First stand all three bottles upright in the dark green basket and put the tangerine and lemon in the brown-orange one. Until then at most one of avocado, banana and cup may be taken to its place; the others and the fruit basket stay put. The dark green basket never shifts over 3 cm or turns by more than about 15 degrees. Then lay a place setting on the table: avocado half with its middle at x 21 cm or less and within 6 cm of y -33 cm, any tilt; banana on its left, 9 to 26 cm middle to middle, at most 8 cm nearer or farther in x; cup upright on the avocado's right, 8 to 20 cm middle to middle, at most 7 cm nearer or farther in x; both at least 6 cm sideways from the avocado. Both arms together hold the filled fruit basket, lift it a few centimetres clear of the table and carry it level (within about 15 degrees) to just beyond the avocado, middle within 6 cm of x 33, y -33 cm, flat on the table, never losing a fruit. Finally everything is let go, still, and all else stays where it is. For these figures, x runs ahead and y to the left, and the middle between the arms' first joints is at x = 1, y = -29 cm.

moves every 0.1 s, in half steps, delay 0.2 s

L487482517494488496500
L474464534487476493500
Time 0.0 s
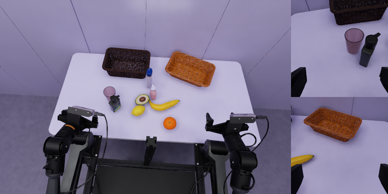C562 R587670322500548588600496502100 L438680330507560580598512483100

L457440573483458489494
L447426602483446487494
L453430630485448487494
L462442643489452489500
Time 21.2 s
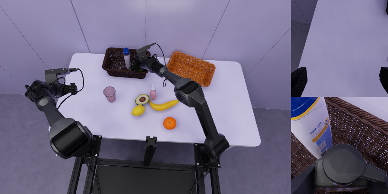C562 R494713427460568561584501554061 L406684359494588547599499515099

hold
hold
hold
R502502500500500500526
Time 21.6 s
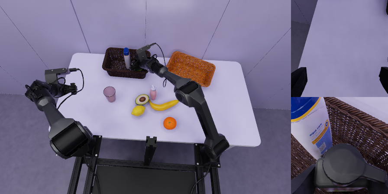C562 R493713428459567562584501554061 L406684359494588547599499515099

R502502500500500500526
R502502498500500500520
R504506496
R504508498
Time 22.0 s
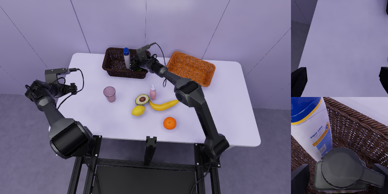C562 R493712428459566563584501554083 L406684359494588547599499515099

R502506498
R502504498
R516490479 L530504504500510500500
R531476462496500498500 L559508510498518500500
R558462438496504496500 L603512514498532500500
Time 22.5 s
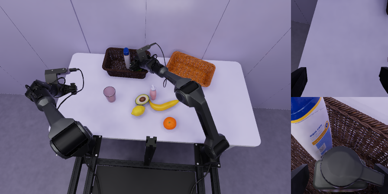C562 R494713427459567562584500555084 L407684359494588547599499515099

R579456424494506496500 L630512518498540502500
R600458408492508497505 L644514521500546504500
R613462401492508495505 L646514523500546504500
R621468397489508493500 L648514525502546504500
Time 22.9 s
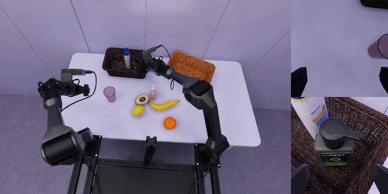C562 R504707416462570560585500553085 L425688361505590544600497494099

R621472397487510493500 L648514527502546504500
R623476397487510493505 L648516527500546504500
R624480393485510493505 L651514531502548504500
R626484390483510493500 L653510535504548502500
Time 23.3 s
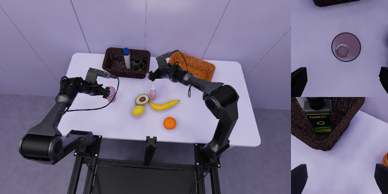C562 R525700399468575558587499548090 L452691364517591539594498465099

R624486389481510491500 L657508535504548502500
R624488389481510491505 L657510535504548502496
R624488387479510493505 L659510532504550500500
R620490389479508493500 L655510531504550500500
